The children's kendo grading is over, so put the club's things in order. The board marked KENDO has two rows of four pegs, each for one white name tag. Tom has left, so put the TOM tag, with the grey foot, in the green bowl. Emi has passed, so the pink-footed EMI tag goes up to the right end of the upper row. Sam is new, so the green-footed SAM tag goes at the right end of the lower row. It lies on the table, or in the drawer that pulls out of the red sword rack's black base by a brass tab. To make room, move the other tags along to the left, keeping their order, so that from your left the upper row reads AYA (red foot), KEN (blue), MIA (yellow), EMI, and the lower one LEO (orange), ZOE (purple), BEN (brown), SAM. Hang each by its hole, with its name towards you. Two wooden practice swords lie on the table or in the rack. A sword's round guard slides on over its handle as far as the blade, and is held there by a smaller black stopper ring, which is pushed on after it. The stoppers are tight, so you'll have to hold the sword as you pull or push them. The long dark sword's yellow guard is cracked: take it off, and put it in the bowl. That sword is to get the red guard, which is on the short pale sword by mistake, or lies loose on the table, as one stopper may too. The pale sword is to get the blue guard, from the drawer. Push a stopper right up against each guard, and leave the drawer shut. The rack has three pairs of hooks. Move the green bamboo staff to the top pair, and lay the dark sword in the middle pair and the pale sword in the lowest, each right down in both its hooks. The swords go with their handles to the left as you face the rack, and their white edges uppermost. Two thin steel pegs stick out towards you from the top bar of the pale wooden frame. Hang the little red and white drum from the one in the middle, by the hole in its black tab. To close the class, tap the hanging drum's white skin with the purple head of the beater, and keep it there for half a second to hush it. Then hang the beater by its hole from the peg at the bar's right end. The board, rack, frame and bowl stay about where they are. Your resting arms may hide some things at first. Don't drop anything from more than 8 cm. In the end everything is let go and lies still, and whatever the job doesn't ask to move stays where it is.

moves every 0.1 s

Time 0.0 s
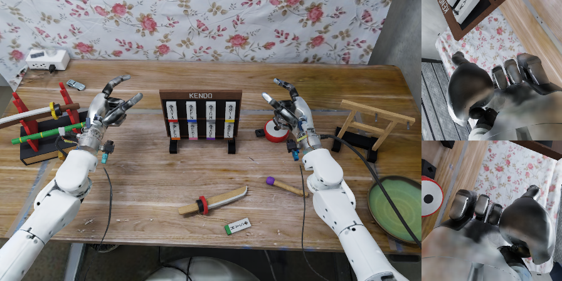C555 R541670412425460553461463416095e582657268 L448662404588495546456523587094e398654261

R498496494503498495488 L499501494503500506482
R497493490506497490488 L498501489505501511482
R497492489506496490500 L497502488505501511494
R498496493503498494500 L498502492503500506500
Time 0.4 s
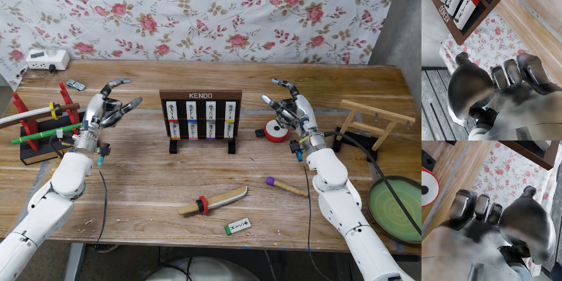C555 R541668409419465548460473412083e585656268 L447662401589502546454512588076e395652259

R498497494503498495489 L499503493502500505483
R497497494503498495489 L500502493502501506482
R498497494503498494500 L499501493503501507493
R498496494503498494500 L498501493503500506500
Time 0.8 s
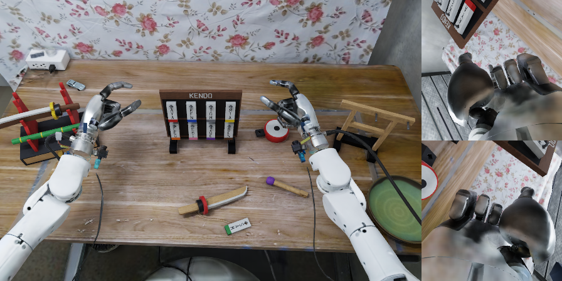C555 R540667407416468545460479411072e586655267 L447662399589508545454506589059e394651258

R497495493503497494500 L499502492503500506500
R498496494503498495500 L500502493502500506500
R499498496502499497500 L500501496501500503500
R499500498 L500501498
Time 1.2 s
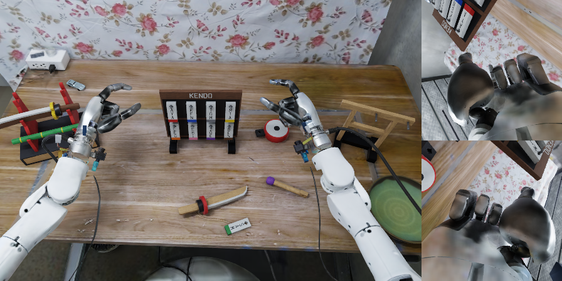C555 R540665405413472541461485409072e588654267 L447662397588512546454501589059e392650257

hold
hold
L499502499
hold
hold
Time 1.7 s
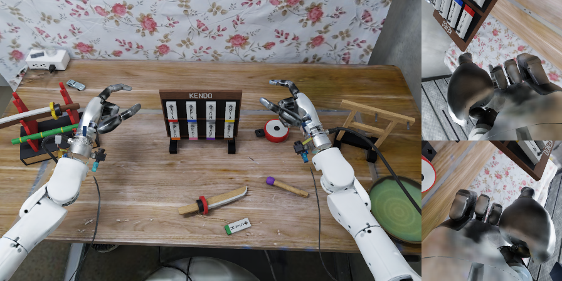C555 R539665405413472541462485409072e589654266 L447662396588512546454501589059e392650256

R497496493504497494488 L498501493504501508483
R495491487508495487488 L497502486507501515483
R495489485509494484485 L495502484508501518490
R495488485509494484490 L496501484509502518500
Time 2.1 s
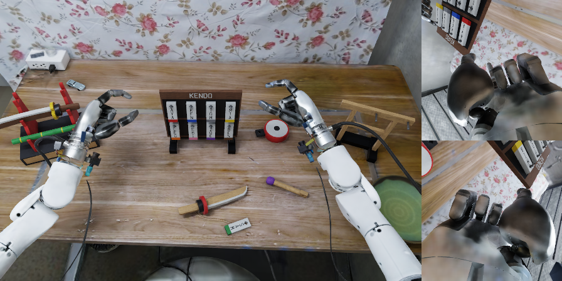C555 R537662400407484533467501406052e593651266 L446664391585526546457483589040e388647254

R495489485510494484486 L495500486509502518500
R495490486510494483491 L495501488509501518500
R496491488509495483500 L495500488509501518500
R496490489509495484500 L495500488509501518500
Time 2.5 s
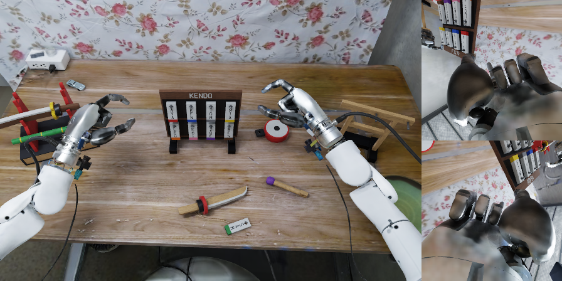C555 R535660395403501525476519405039e598647265 L445664387578539548465464586039e383643252

R496490490510494484500 L495500489509502518500
R496491491510494483500 L496501489509502517500
R496490493510495483500 L495500490509502517500
R495490493510495484500 L496500490509503518500
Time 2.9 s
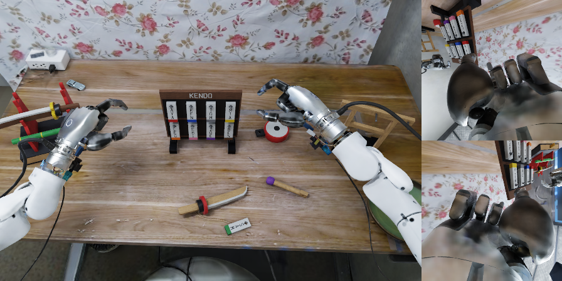C555 R532658390404524517492538408039e604641266 L443665382566553553481444581039e378637250

R495490493510494484500 L496500491509503518500
R495491494510494484500 L495500491509503518500
R495490495510495484500 L496500491509503517500
R495491495510495484500 L496499492510503517500
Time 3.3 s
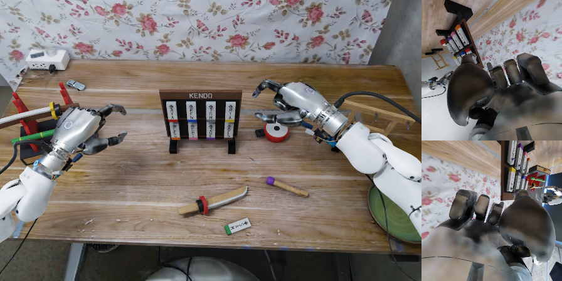C555 R530656387411543514510550414039e607636267 L442666378554562558500432573039e375631249

R495491495510494484500 L496500492509504517500
R495491495511494484500 L496500492509504518500
R494491495511494484500 L496499492509504518500
R493492495511494484500 L497499492509505517500e495490495
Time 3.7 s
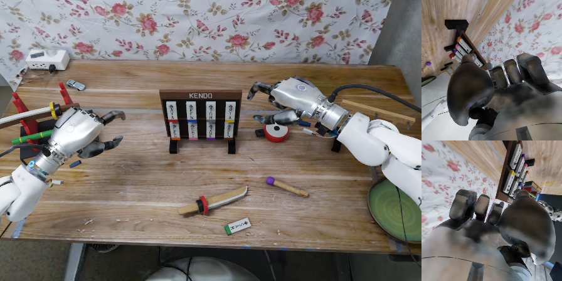C555 R528655384420559514527556422039e610632268 L440667376542566562519426565039e372625248

R493492495511494485500 L497500492509505517500e497493494
R493492495512494485500 L495500494509504517500
R493493496512494485500 L496500494509505517500
R493492496511494485500 L496499494509506517500
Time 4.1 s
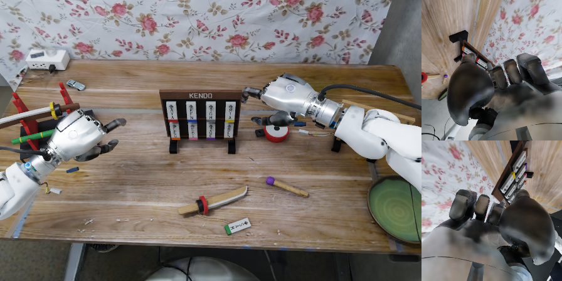C555 R525655382434572519547560435039e612628269 L439667373530567568542427553039e370621247

R493492496512494485500 L497499494509506517500e498494495
R492494496512494485500 L497499494509506517500e499498493
R491494496512494486500 L496499495509505516500
R491494496513495486500 L496499495509506516500
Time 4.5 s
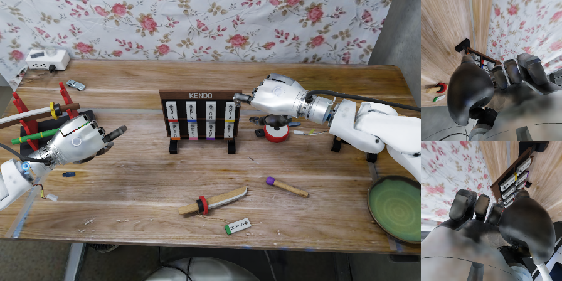C555 R522654380450582528566557451039e613624270 L437668370519564575566436538039e369618245

R491496496513495486500 L497500495508506517500
R490496495513494486500 L497500495508506517500e499497495
R490497496513494486500 L497500495508507517500e500502493
R489497496514495487500 L496498497509506515500
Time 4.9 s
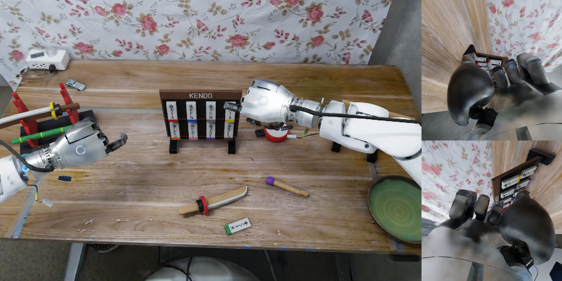C555 R520654378463584539579551465039e614623270 L436669368511560579582449527039e368615244

R489498496514495487500 L496497499509506516500
R489499495513494487500 L497499498508506517500
R488501495514495487500 L497500499509506517500e500502496
R488500497515496488500e498507497 L497500499509506517500e502509494
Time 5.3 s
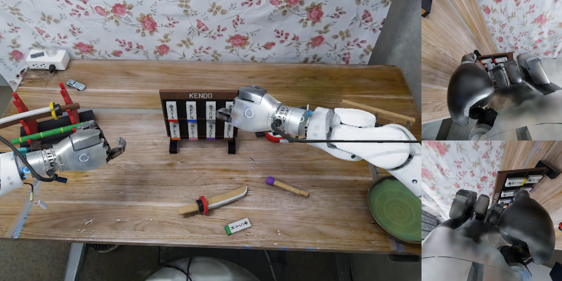C555 R516653378476580555589540480039e614622270 L434670367505552585594470513039e367611244

R486503496515496489500e496511496 L498498502509505515500
R485504496515497490500 L498496503510505516500
R484506497516498491500 L497498502509506517500e500502498
R483509497516498491500 L497500501509506517500e501507497
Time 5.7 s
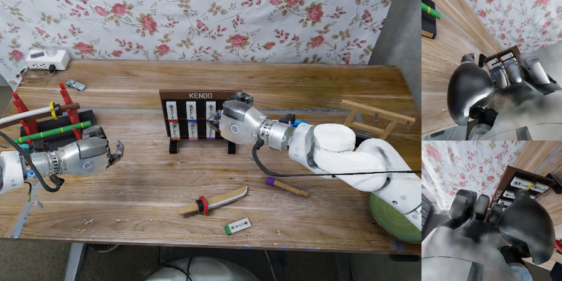C555 R512654378486568572596528492039e613626269 L432671367500542591600493503039e367612243

R482513499515498491500 L500496503506503508500
R481515503515499490500 L502495502
R481519508513499490500 L501497501e504518495
R482518509510499492500 L501497501e506524494
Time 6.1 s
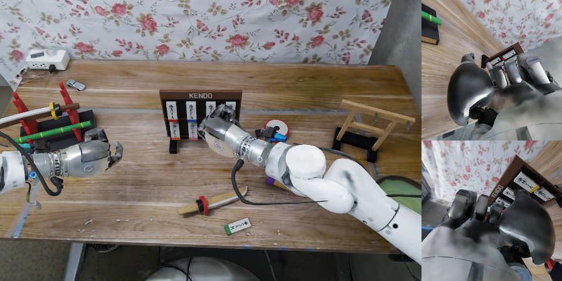C555 R505661380495550587599513499039e608634269 L431672367499538592600502500039e368615242

R487515510507499494500 L503494503
R491512510506499495500 L503493503
R493510509505500496500
R494508507503500497500 Le506519496
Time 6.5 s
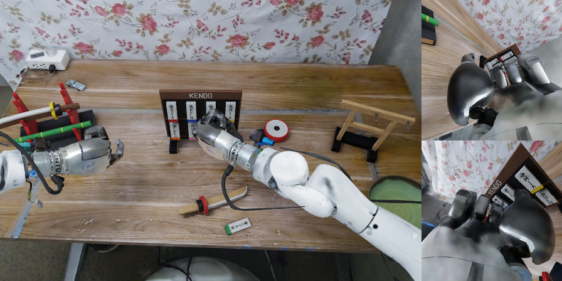C555 R502666383497543590600505500039e604638271 L432670368500537593600501500039e369618242

R495506506503500497500 Le507521495
R497504507503500497500 L502497502
R497505506502500498500 L500498501
R497505506502500498500
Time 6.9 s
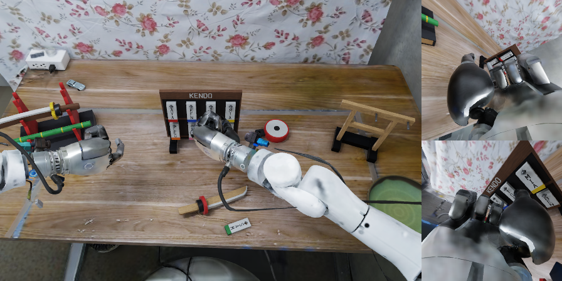C555 R501668385499539592600501501039e602639273 L432669368500537593600500500039e370622241

R497505505503500498500
R497503503 Le504509498
R499501502 Le503508499
R500499502
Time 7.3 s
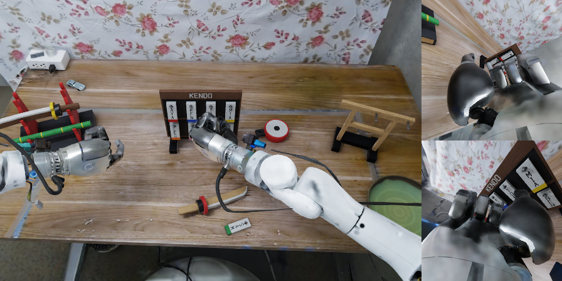C555 R500670386499537593600500501039e601640273 L432670368500537593600500500039e371624240

R501498502
R500499502
R500499502
hold
hold
